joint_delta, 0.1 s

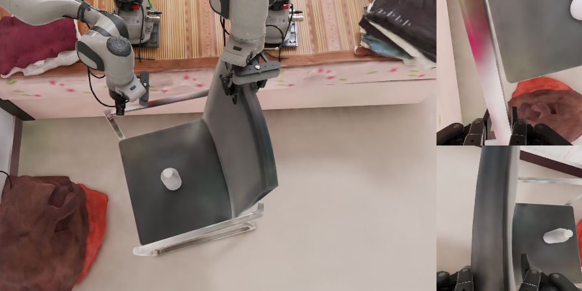R joints -103 -71 -61 -121 -70 100 9, -553 -139 423, -43 1 -90, -26 96 13, 51. L joints -84 -76 -85 -142 -94 94 -34, -489 288 150, -20 20 -96, -98 -7 19, 29. Camera -980 -72 1459, 26 1 -96, 0 -100 -1

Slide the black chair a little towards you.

R498499499501501501496460 L499500500500500501497471
